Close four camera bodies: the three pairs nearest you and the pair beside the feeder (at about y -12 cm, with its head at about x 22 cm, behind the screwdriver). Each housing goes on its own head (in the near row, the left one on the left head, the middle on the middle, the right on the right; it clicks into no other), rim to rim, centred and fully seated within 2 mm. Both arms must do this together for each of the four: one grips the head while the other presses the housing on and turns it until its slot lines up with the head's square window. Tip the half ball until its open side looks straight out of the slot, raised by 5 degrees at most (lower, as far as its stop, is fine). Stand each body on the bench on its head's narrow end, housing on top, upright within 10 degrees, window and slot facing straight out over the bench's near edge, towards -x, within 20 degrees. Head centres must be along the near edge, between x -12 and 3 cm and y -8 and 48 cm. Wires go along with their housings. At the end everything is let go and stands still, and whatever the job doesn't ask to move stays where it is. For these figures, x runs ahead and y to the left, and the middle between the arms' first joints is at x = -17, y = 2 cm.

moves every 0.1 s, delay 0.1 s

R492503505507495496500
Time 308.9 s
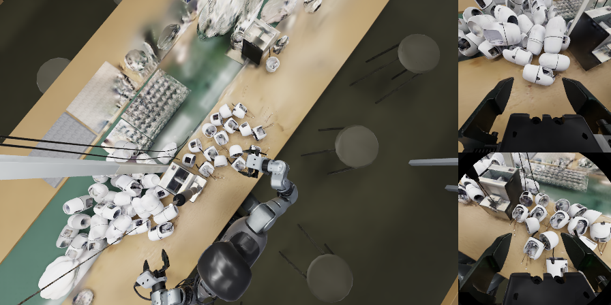C585 R515705257421559517523504597082e566701222 L421711157462561569585493552082e468707118

R484507511513489493500
R475511518523480487500
R469515521529473483500e501481521
R470516519532468480500e501475524
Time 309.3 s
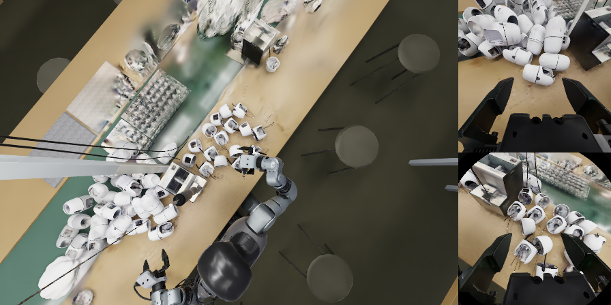C585 R508708263426566516503480598082e565698226 L421711157462561569585493552082e468707118

R473516514531465480500
R483514506528464480500
R492511500527462479500
R497509494525459479500
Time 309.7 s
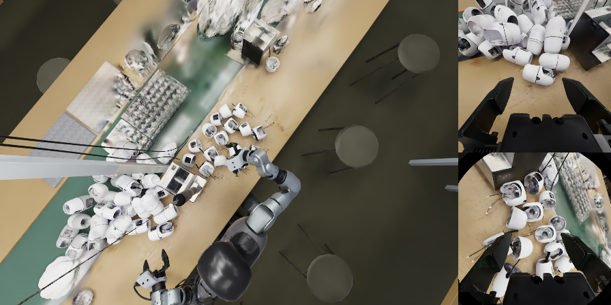C585 R501713266439578511455454577082e565689234 L421711157462561569585493552082e468707118

R498506493524458479500
R495506493521456480500
R493505494520455482500e485467520
R499507493517455482500e485468517
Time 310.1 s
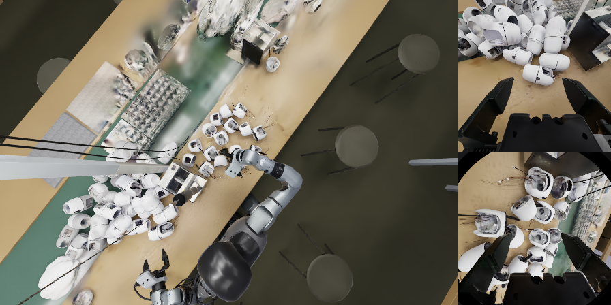C585 R499715264456589506415456529082e562681239 L421711157462561569585493552082e469707118

R505508492516455482500
R515509489514455482500
R524510488513455480500
R531513486511455480500
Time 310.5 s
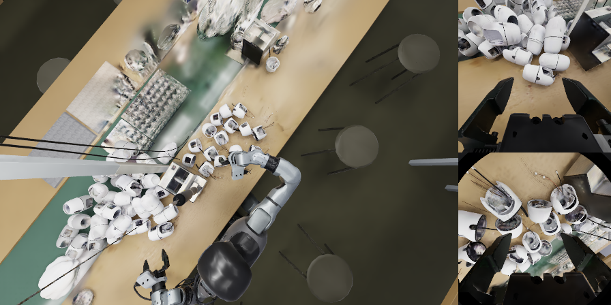C585 R504719260475597504407477472082e558673243 L421711157462561569585493552082e469707118

R533514488510456480500
R527520491506466484500
R519522495504476489500
R510516497502488494500
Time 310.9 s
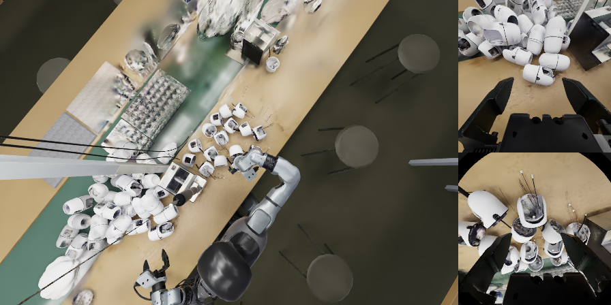C585 R512726256492600505425498434082e557671244 L421711157462561569585493552082e469707118

R505507499501495497500
hold
R498497501
R498497502
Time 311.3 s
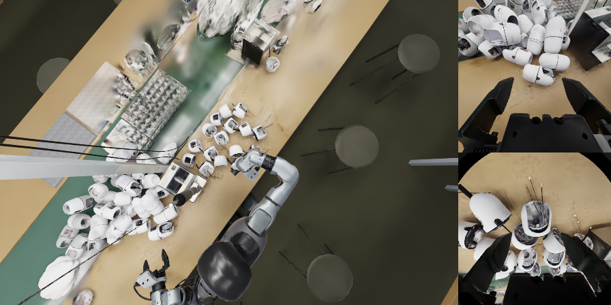C585 R514728255495600505427500432082e556673244 L421711157462561569585493552082e469707118

R498497502
R498497502
R499498501
hold
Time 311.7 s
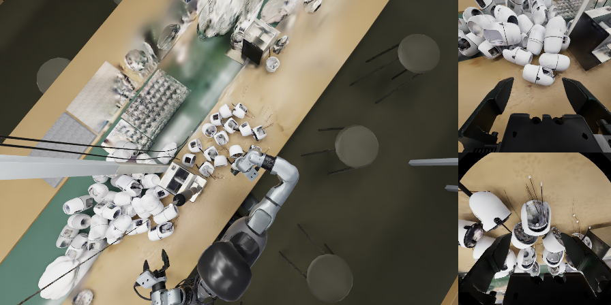C585 R514727256494600506428500431082e556673244 L421711157462561569585493552082e469707118

hold
hold
hold
R498511501502500498500 L504503509493509505500
R496523502503501496500 L508506518486518510500
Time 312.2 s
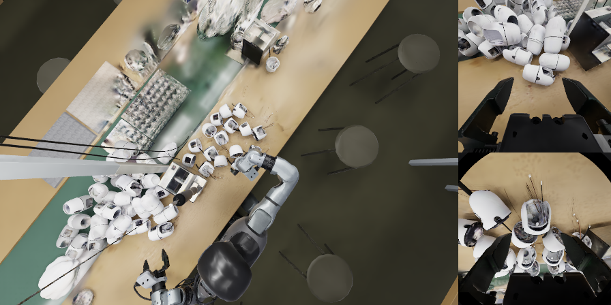C585 R513728255494600506428500430082e556675245 L422712157463562569586494551082e468707118

R498531503503502495500 L514509530479531517500
R503534502501501496500 L517511537476539521500
R504528503501501497500 L520513541476544523500e489479491
R502522503 L522513542477547523500e483474493
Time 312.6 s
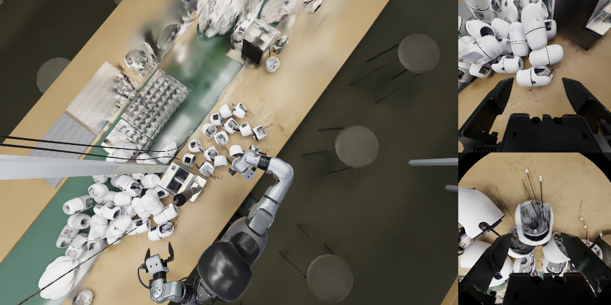C585 R512739256498600508427504432082e554681245 L427716170478575562596527502082e465702117

R502512502501500499494 L528513545482550520500
R502506502501500499494 L529513545485551519500
R500502501501499500460 L530514543488552519500
R500501500500499500460 L531514541490552519500
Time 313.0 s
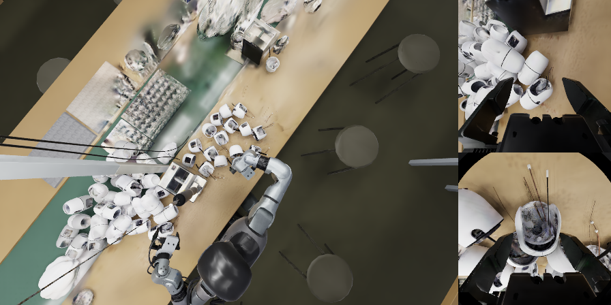C585 R513741257498600509427505432069e553684245 L437719186496582557568544442082e457696120

R500501499500499500460 L540515541494552519500
R499501499500500500460 L545514541498551520500
R497488495499502501460 L558513540503549521500
R494476490498504502490 L567511539507548523500
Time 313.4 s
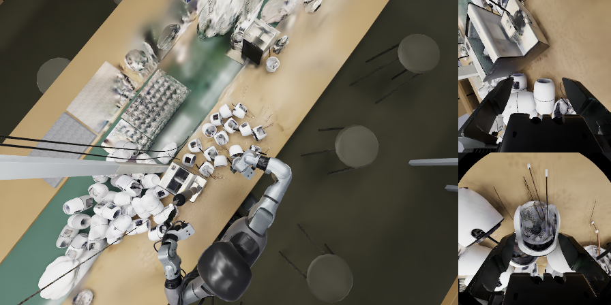C585 R513740257499600509427505432069e554682245 L450722200509583555519553417082e450696129

R489472480491515508490 L570510536511549523500
R485476475486525514490 L566508535514550522500
R484487474480533517490 L559510529516550521500
R482494476479536518490 L552510526518549520500
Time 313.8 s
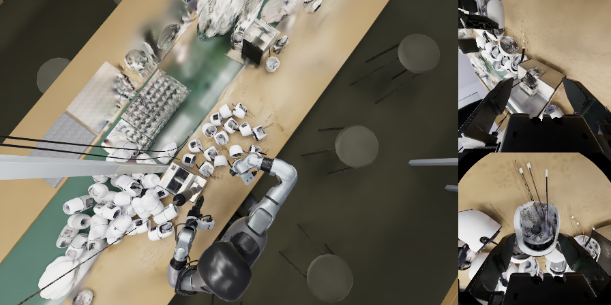C585 R512734249490599496413489452069e558680242 L474724213523577560457563436082e448701142

R481501479476539517490 L542508518517548523500
R483506480474539515490 L536504513516547527500
R483504482471538511490 L525503506515545531500
R484503481469537508490 L521501503514544532500
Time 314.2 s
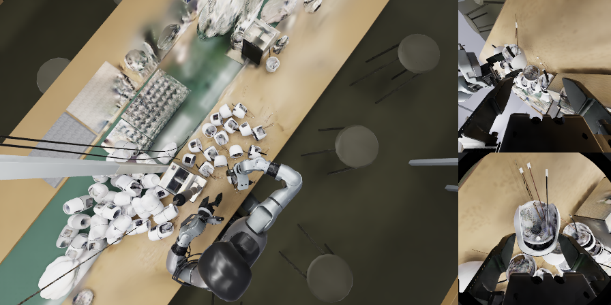C585 R506736241466591476406466503069e564685236 L488725219535573558415552486082e446700155

R486500479466535505490 L514500499513543534500
R488499476463533504490 L512498499512543534500
R491498473463529504490 L509497497511543535500
R494499470463526505490 L506497496510543535500
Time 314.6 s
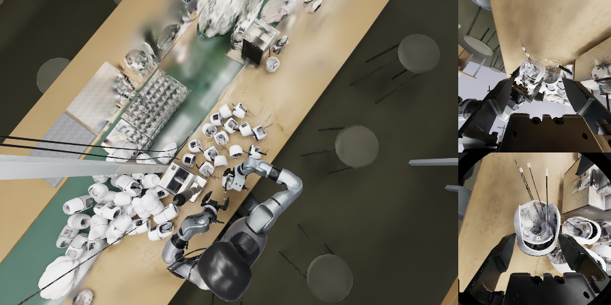C585 R502736234448575459420473553069e566690231 L493724219534579552409513540082e445692167

R491498470473517503490 L503497495507539531500
R486495471482509502490 L502496496506534527500
R489495479492503501490 L500497498504520516500
R494496487495501501490 L498498500502509508500
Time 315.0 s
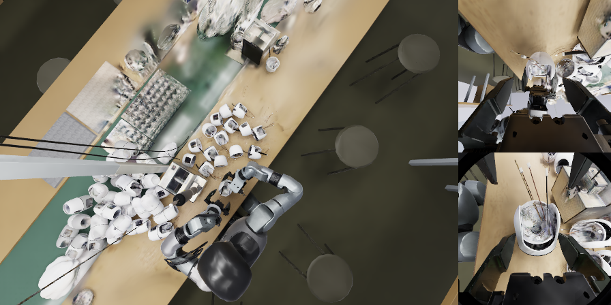C585 R499736226439562452430486570069e568693227 L495724217528585544435484574082e447685176

R499498494 L498498502501502502500
R500498495 L499497503
R500498495 L500496504
R500499495 L500496504
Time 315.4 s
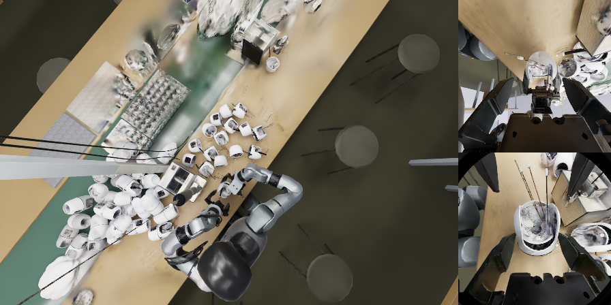C585 R498736225438562451430486571069e568694227 L494724217528586543436483575082e447684177

R499499496 L500496503
R500499498 L500497502
L500498501
hold
